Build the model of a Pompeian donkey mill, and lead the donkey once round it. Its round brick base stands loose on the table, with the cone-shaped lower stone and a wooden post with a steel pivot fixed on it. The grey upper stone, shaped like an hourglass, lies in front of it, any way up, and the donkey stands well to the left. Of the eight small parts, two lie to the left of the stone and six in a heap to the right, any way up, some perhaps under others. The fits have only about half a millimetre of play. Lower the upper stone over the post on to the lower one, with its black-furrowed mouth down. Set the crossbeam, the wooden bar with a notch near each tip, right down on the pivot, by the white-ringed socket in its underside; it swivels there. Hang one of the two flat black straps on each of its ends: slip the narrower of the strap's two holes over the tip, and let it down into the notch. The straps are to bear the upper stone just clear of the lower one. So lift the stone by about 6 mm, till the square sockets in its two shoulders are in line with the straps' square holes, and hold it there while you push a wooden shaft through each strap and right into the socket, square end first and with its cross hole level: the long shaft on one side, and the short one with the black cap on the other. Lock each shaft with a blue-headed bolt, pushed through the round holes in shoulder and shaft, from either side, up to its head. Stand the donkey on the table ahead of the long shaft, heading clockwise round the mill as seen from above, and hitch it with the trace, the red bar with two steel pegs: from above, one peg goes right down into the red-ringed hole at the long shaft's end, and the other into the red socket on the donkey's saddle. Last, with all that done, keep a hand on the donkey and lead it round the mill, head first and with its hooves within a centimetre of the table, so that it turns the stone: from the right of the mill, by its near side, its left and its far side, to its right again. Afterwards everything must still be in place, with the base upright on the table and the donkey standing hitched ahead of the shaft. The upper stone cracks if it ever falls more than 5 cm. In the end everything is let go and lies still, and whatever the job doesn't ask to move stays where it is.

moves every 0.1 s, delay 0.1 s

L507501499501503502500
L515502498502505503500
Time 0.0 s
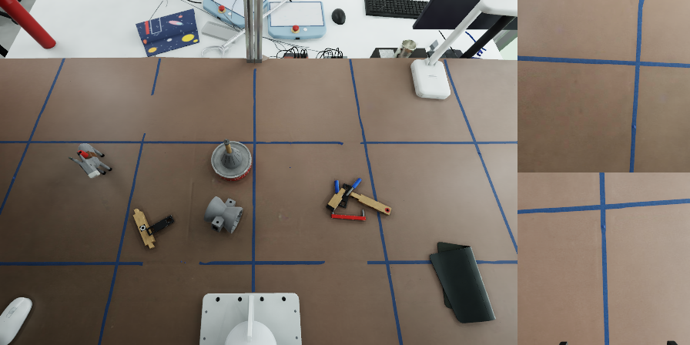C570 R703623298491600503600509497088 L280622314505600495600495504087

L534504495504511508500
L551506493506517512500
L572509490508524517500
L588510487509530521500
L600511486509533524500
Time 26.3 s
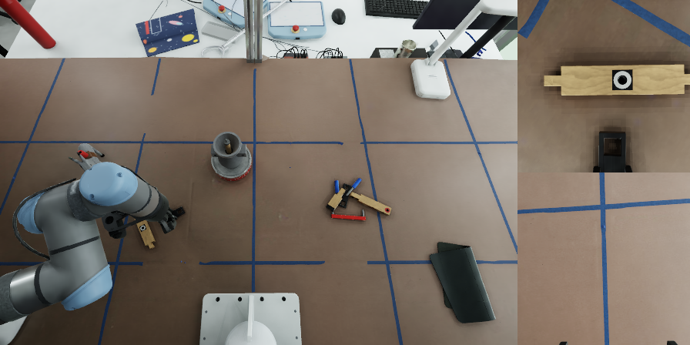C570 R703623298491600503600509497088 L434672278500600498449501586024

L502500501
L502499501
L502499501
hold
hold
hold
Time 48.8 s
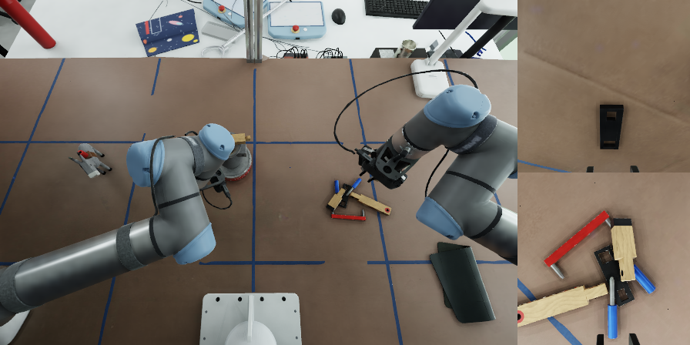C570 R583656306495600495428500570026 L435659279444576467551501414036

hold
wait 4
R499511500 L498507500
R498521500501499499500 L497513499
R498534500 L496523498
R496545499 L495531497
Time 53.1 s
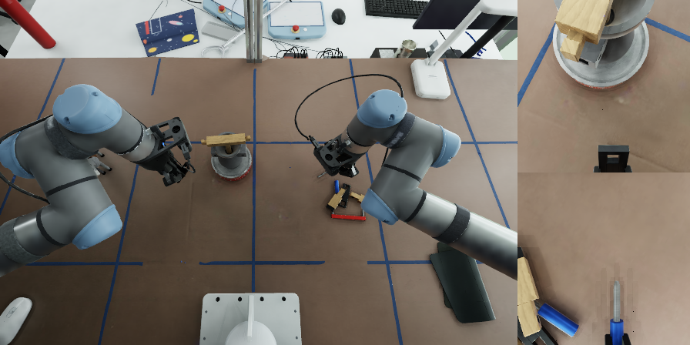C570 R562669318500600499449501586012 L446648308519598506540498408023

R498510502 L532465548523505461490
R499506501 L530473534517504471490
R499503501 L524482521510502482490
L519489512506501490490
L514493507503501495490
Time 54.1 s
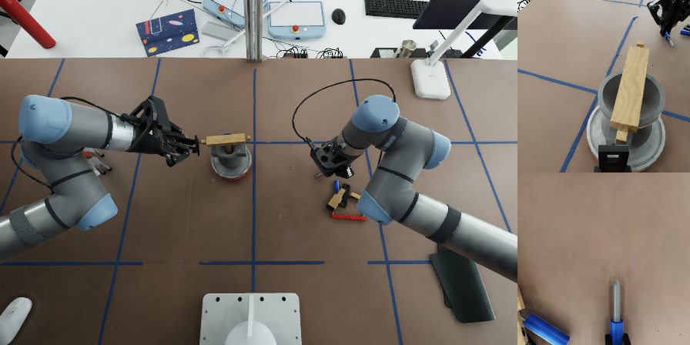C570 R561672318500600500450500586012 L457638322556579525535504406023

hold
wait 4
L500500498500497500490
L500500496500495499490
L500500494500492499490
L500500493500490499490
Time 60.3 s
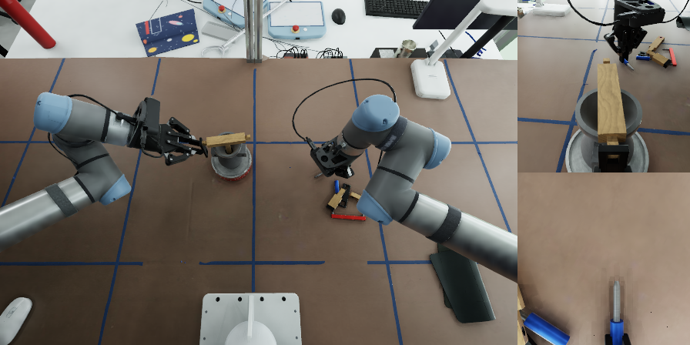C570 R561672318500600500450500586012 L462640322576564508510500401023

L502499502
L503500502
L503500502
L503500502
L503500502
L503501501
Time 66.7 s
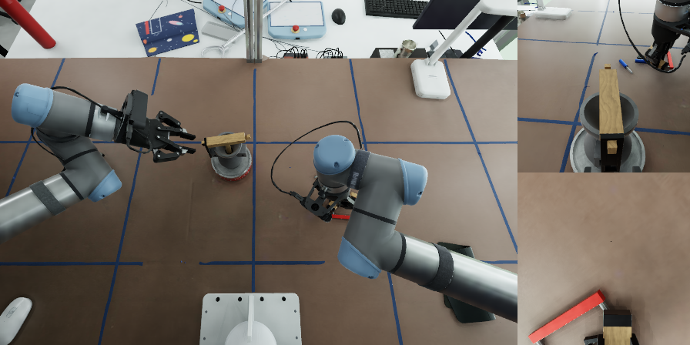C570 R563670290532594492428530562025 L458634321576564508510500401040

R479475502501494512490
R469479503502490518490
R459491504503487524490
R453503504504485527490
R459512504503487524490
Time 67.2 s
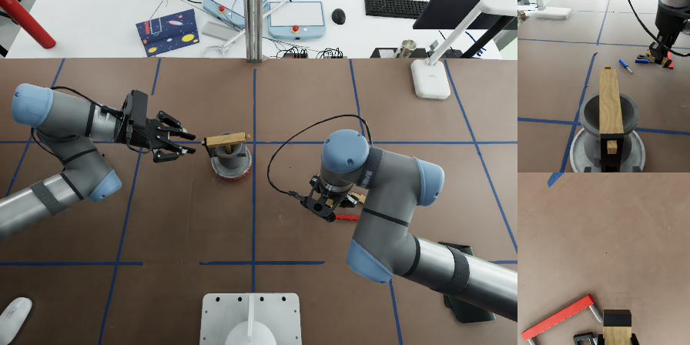C570 R556664290520598495420519557025 L458634321576564508510500401040

R467518503503490519490
R479521501501493512490
R488521500501496507490
R494518500500498504490
R497515499
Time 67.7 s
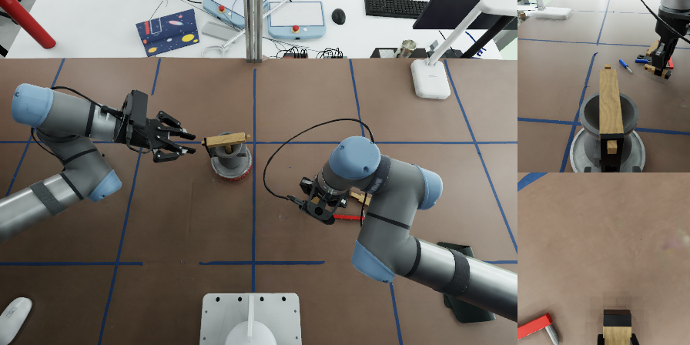C570 R547669291502600499413502549025 L458634321576564508510500401040

R499510499
R500506499
R500503499
R501502500
hold
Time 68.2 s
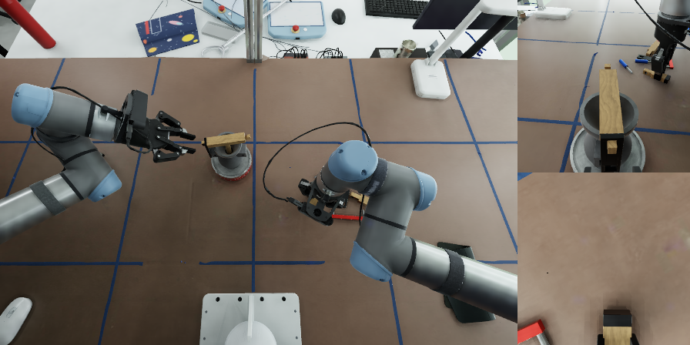C570 R546672291501600499413501549025 L458634321576564508510500401040

hold
hold
hold
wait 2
R501500500500500499516
R501499500500500499516
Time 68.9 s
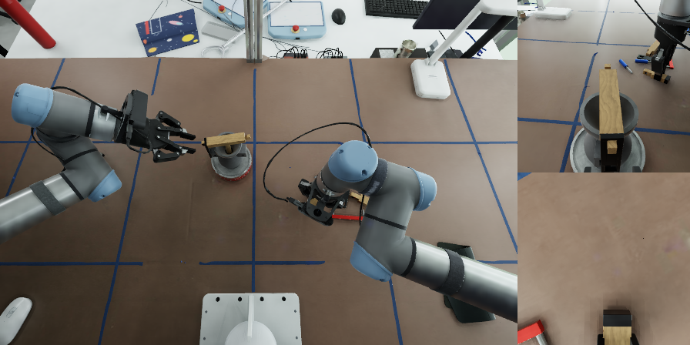C570 R546672291500600499413501548025 L458634321576564508510500401040

R501499500500500499516
R501498500500500499516
R500490500500500500510
R500482501
R508472504501498501492
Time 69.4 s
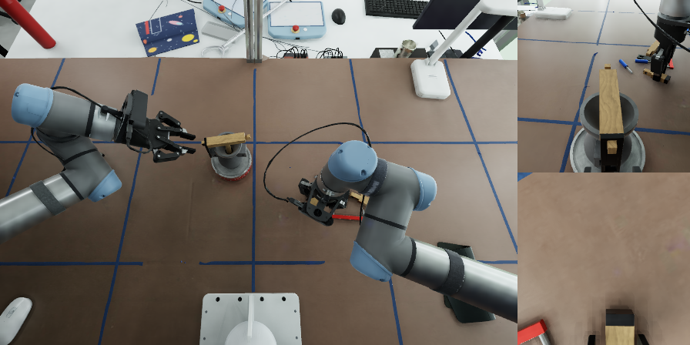C570 R547672291501600498413502549041 L458634321576564508510500401040

R518465509501497501492
R538466518501494501492
R556470525501491501490
R568478530501489502500
R576485533501488502500
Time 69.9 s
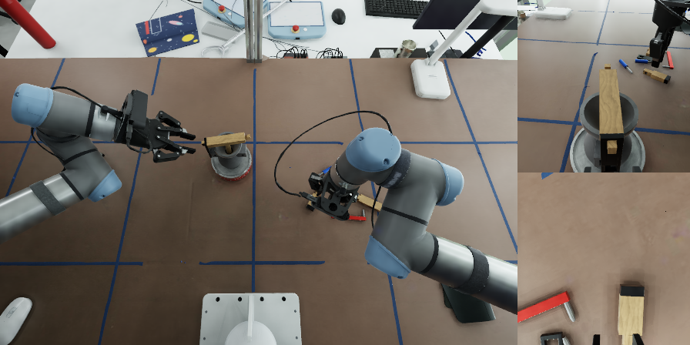C570 R554664294501600499411501545033 L458634321576564508510500401040

R567490529501489502500
R556494525501491502500
R538496517501494501500
R523497511501496501500
R513498506
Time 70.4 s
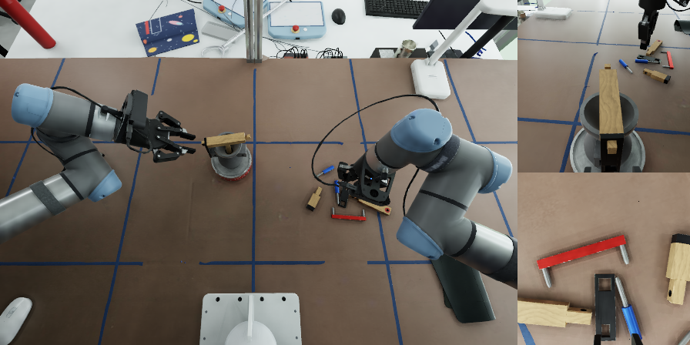C570 R573661302499600500406499535031 L458634321576564508510500401040

R507498504
R503498503
R502499502
R501499502
hold
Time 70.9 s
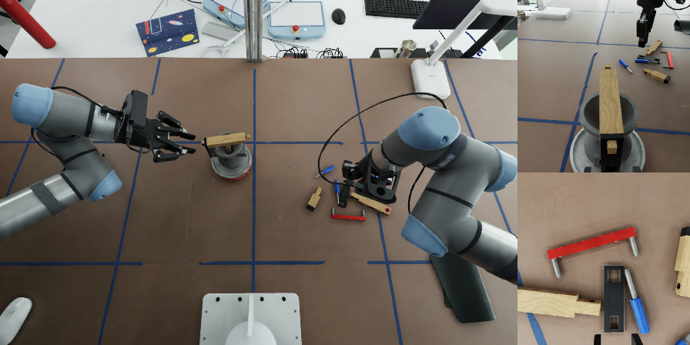C570 R575661303498600500406499534031 L458634321576564508510500401040

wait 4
R499507499500500499500
R498515499
R498524499500500498500
R497530498
R497531499
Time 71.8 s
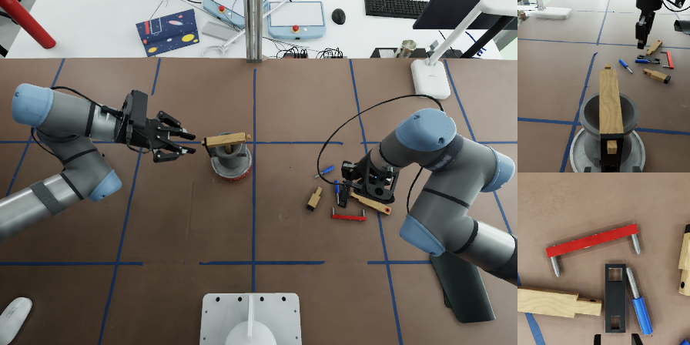C570 R575663304499600500406499534031 L458634321576564508510500401040

R498530499
R498523499
R498516499
R498510499
R498506499
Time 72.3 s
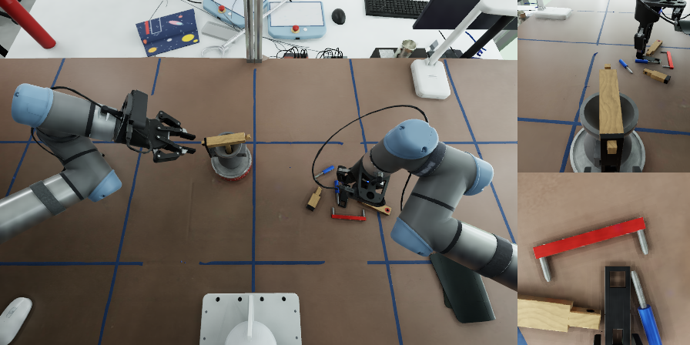C570 R575671304500600500406500534031 L458634321576564508510500401040

R498503499
R498502499
R499501499500500500469
R499500499500500500469
R499500499500500500469
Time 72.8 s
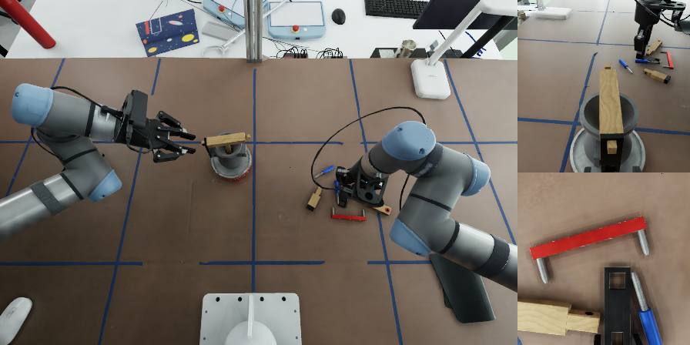C570 R575672303500600500406500534031 L458634321576564508510500401040

hold
R500500500500500500477
R500500500500500500477
R500500500500500500477
hold
R500495500
R500490500
R497480500
R493471501
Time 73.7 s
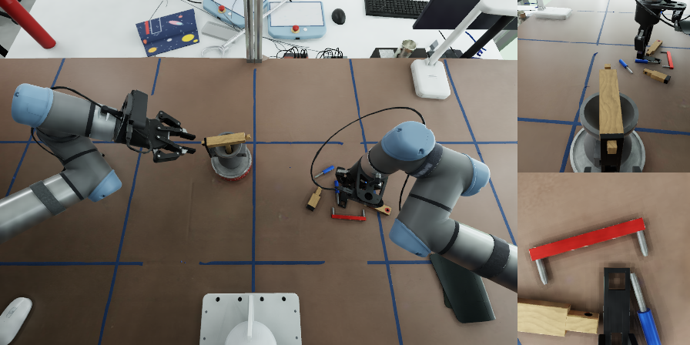C570 R574672303500600500406500534024 L458634321576564508510500401040

R482469505500498500490
R470469508
R450478513499496500490
R435487517499495500490
R423495519499494500490
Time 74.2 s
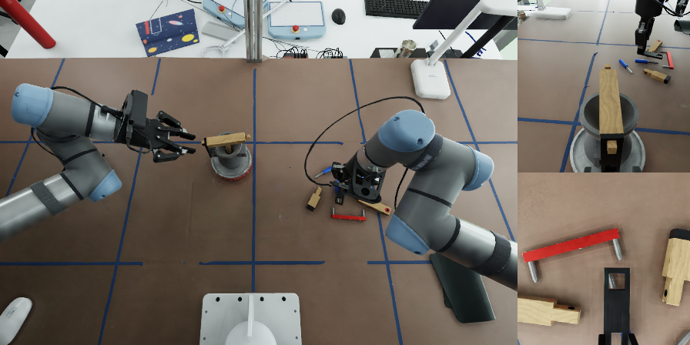C570 R567664305500600500405500532024 L458634321576564508510500401040

R417503519499494499490
R421507518500494499490
R429510516500495499490
R446514513500496500490
R461518509500497500490
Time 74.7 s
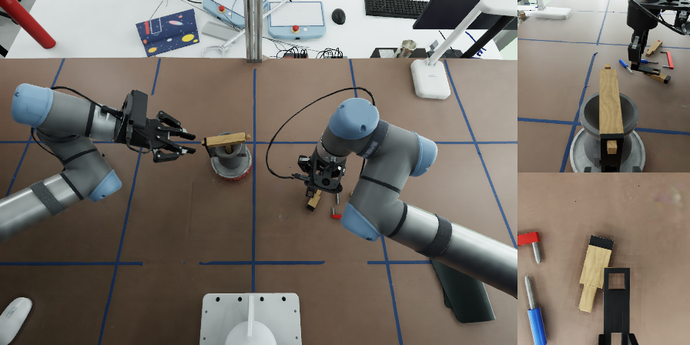C570 R544665310501600499404501527024 L458634321576564508510500401040

R476520506
R486520504
R493517502
R497514501
R499509501
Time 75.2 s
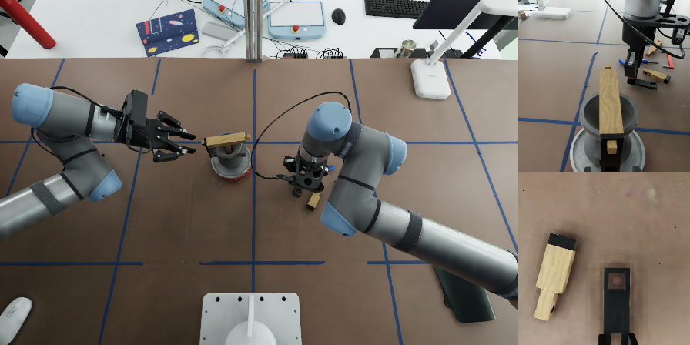C570 R536670312501600499403501525024 L458634321576564508510500401040

R499506501
R500503501
hold
hold
hold
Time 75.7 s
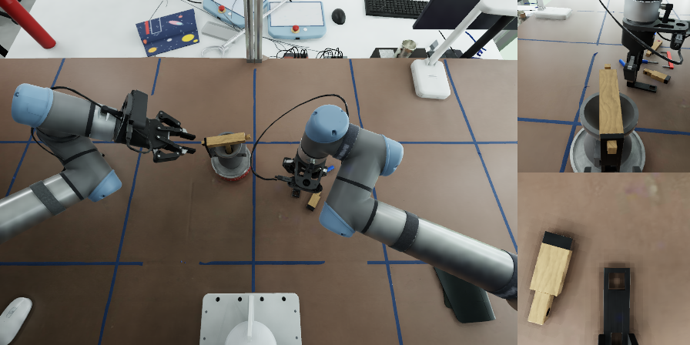C570 R536672312501600499403501525024 L458634321576564508510500401040

hold
R500499500500500500516
R500499500500500500516
R500499500500500500516
R500498500500500500516
R500490500500500500510
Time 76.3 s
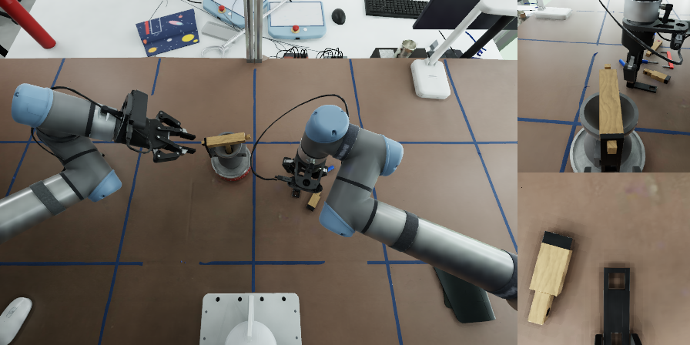C570 R536672312501600499403501525035 L458634321576564508510500401040

R500482500
R500473500498508500500
R500466500497515500500
R500469498494533500500
R499472496492547500500
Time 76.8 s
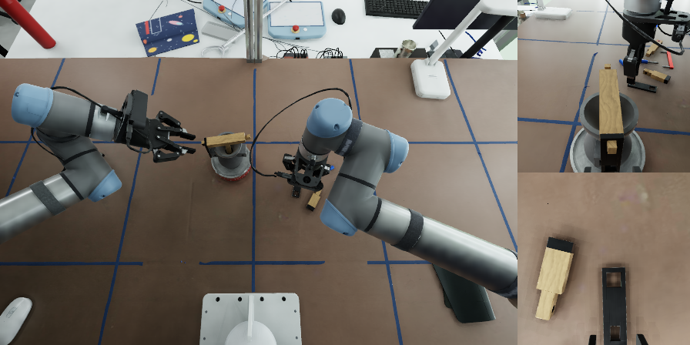C570 R536667312501600498405501530040 L458634321576564508510500401040

R499480495489563498500
R498487494487575496500
R498492494485582493500
R499496493484587491500
R499498493483588488500
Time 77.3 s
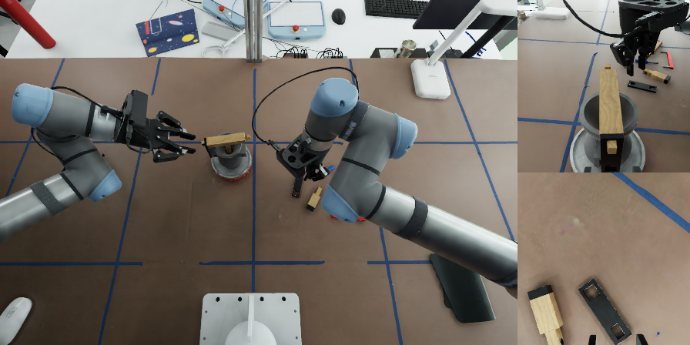C570 R536661310498599487442510581040 L458634321576564508510500401040

R499499493482589485500
R499499493481589482500
R499499493480588479500
R499499493479587476500
R498499494478586474500
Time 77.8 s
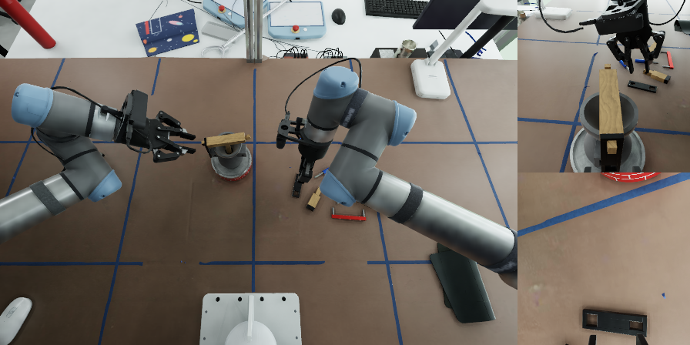C570 R535660307494596471532529590040 L458634321576564508510500401040

R498499494478585471500
R498499494477584468500
R499499494478578468500
R499499494478572468500
R499499495482558473500
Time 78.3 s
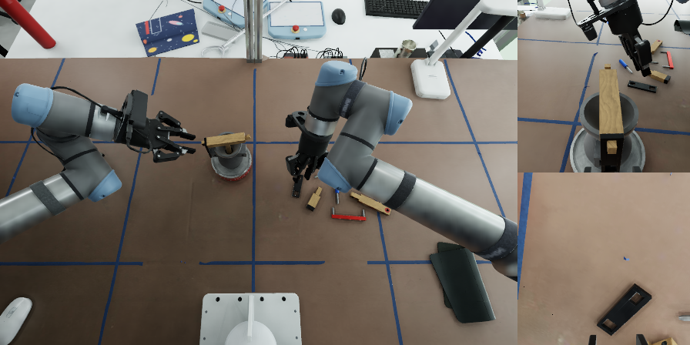C570 R534660305490589456595522523040 L458634321576564508510500401040

R500499497485546478500
R500499498490530485500
R500499500494518491500
R501500500497510495500
R501500501499505498500
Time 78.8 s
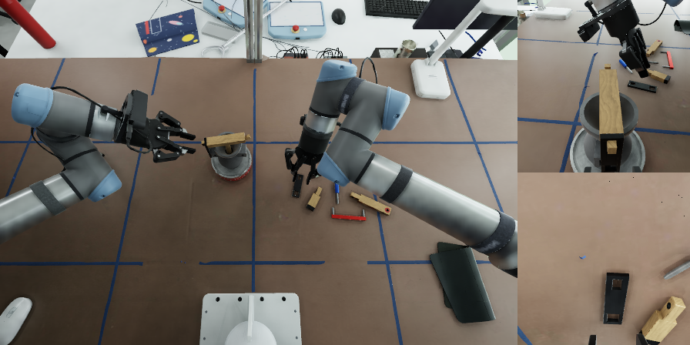C570 R534660303487585449598501478040 L458634321576564508510500401040

hold
hold
hold
hold
hold
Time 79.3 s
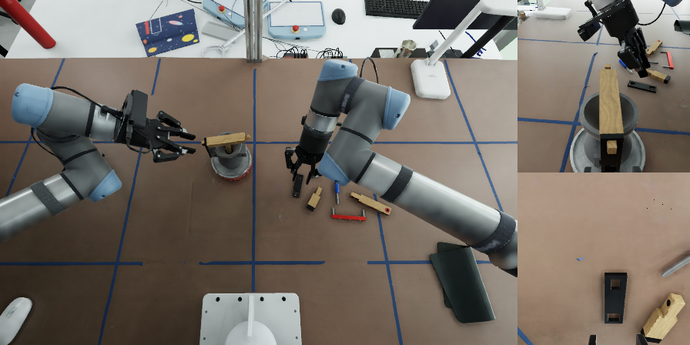C570 R533660304487585449597500475040 L458634321576564508510500401040

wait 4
R499507500
R499514499
R499523499499499500500
R498529498
R497530498
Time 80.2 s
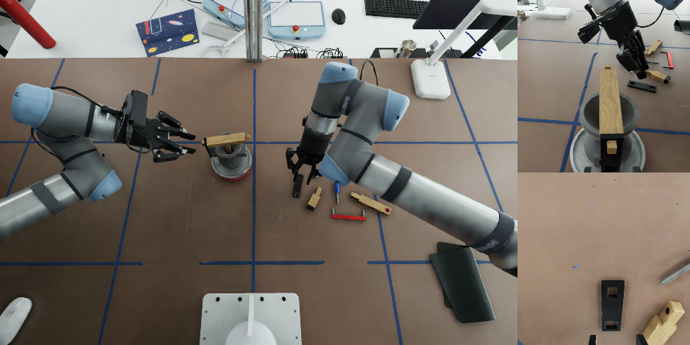C570 R534663304487585449597500475040 L458634321576564508510500401040

R497529498
R497522498
R497516498
R497509498
R497505498
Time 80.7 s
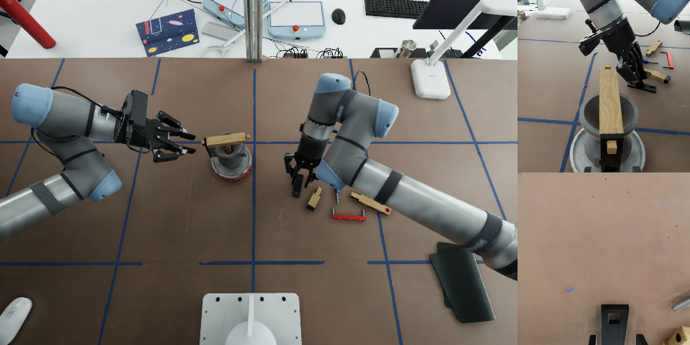C570 R534670304487585448597500475040 L458634321576564508510500401040

R497502498
R497501498
R497500499500500500461
R498500499500500500461
R499500500500500500461
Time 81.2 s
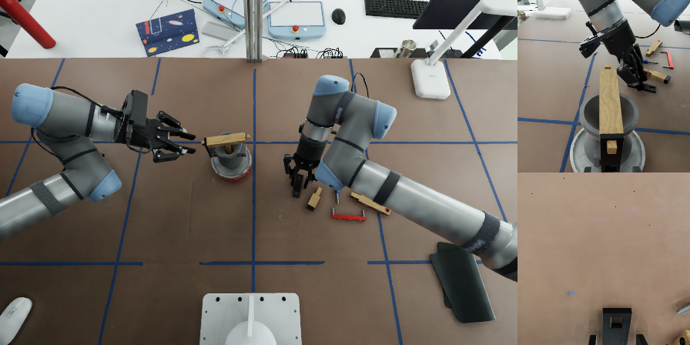C570 R534671304487585448597500475039 L458634321576564508510500401040

hold
R500500500500500500476
R501500500500500500476
R501500500500500500476
hold
R501495500 L495498496500500503500
R501490500 L489496492500500506500
R499479501502498502490 L475490482499500515500
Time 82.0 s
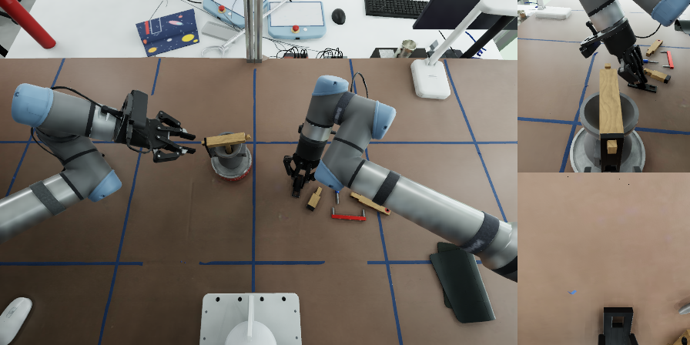C570 R533671303487585448597500475024 L457634321576565508510500401040

R498470503503496504490 L462485474498500523500
R494462508509490511490 L446479463497500533500
R490457512514484518490 L433473454496500541500
R483457518523474527490 L424469447495500546500
R477459523530466535490 L417466442494500550500
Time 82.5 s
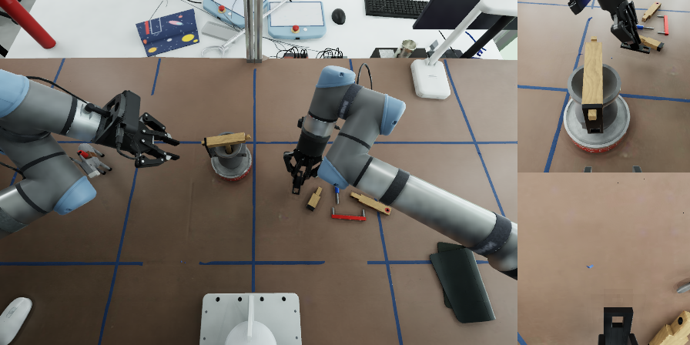C570 R532662304484586452598509483024 L446630314557582507511501401040

R472461527538458538490 L417466443495500549500
R469463530543454540490 L417466443494501548500
R468464531549451537490 L427470449495501541500
R467464532552451535490 L438475455495501535500
R466464532556451530490 L456481467497501524500
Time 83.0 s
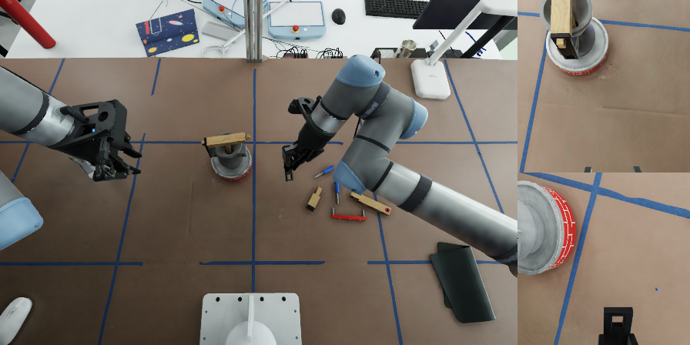C570 R523652312465590476584542534024 L426622300517598503511501401040

R465464530559451526490 L473488479498501515500
R465466528559455521490 L486493489499501508500
R465467526558458517490 L494496494499501504500
R466473521550466513490 L498498497
R466477517542473509490
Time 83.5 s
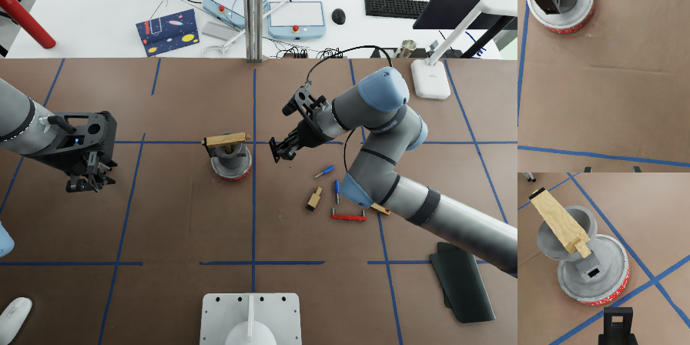C570 R513642322445583507543521588024 L417618294500600500510500400040

R469485510529482506490
R472491506518489503490
R477495503510494502490
R482498501505497501490
R488499500503498500490
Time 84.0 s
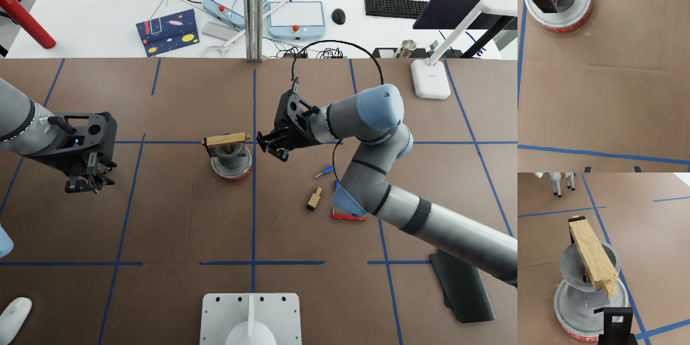C570 R504637325437575519524496597024 L417618293500600500509500400040

R492500500
R496500500
R498501500
hold
hold
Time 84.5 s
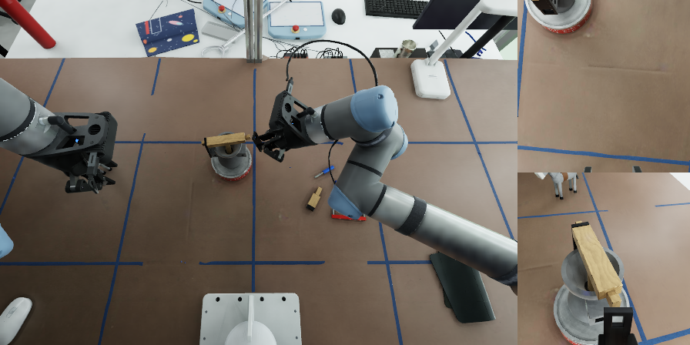C570 R502637325437575519523494597024 L418618293500600500509500400040

hold
R499500500499500500490
R498500500498499500490
R497499501
R497499501497499500490
R498498502
R498499502
R498499502
R498499502
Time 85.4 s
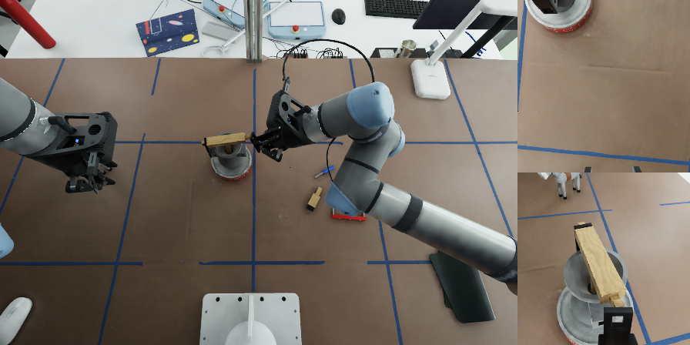C570 R501638324437576517522496598024 L417618293500600500509500400040

R498499502
R499499502
R499500502
R500500503
R500501503
R500501503
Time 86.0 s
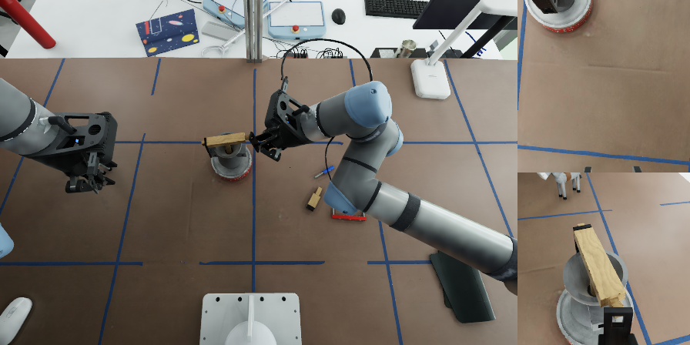C570 R500638325437576517522497598024 L417618293500600500509500400040

R499501503499497501490
R498501503499494503490
R499500503499493503490
R499500503499491505490
R498499503498489506490
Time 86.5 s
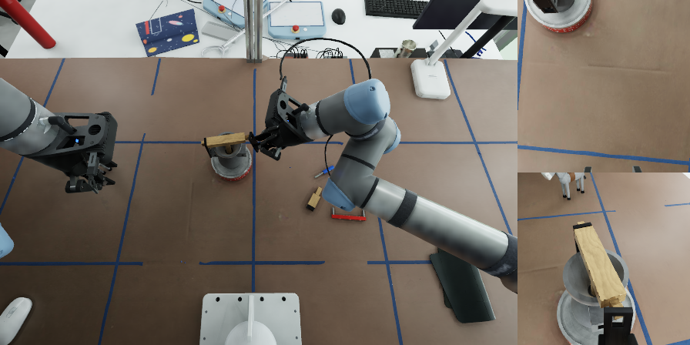C570 R499639325435575514518498598024 L417618293500600500509500400040

R498499502498490506490
R497499502498489507490
R500500500500500500490
R500500500500500500490
hold
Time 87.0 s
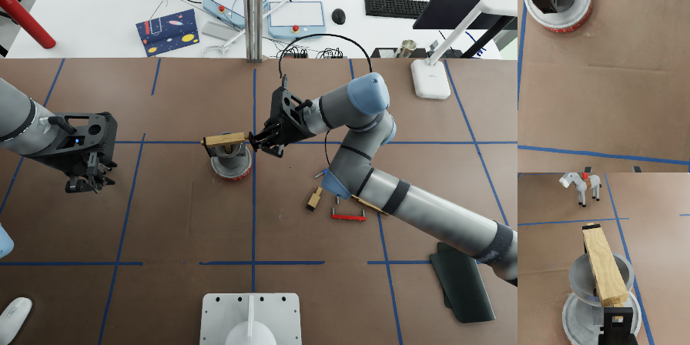C570 R499639326431572507510500600024 L417618293500600500509500400040

hold
hold
hold
hold
R500499499499497502490
R499499499499493504490
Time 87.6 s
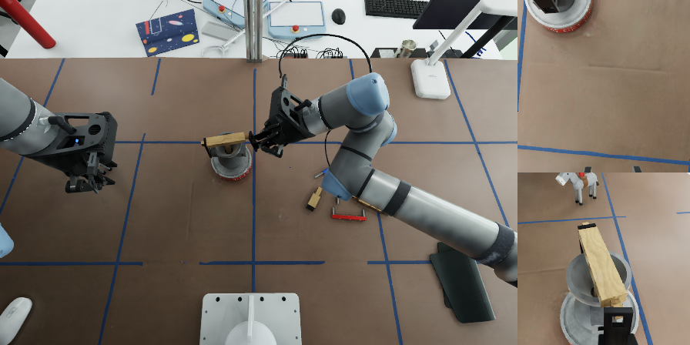C570 R499639326432573508511500599024 L417618293500600500509500400040

R499499499499490506490
R499498501499488508490
R500497501499487509490
R500497501499487509490
R500497502499487509490
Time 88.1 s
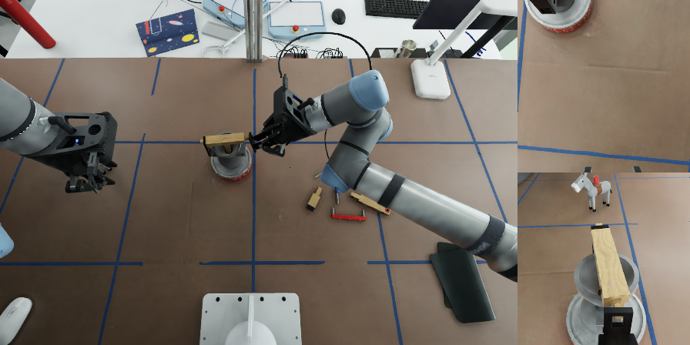C570 R499640325427568500501502600024 L417618293500600500509500400040

R500497502499487509490
R500498502499490508490
R500498501499492506490
R500498501499495504490
R499498501500497502490
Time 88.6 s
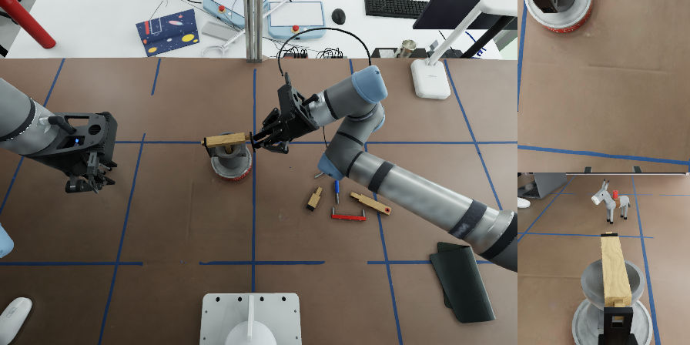C570 R498640326422562490489503599024 L417618293500600500509500400040

R498498501
R497498501
R497498500
R497498500
R497498500
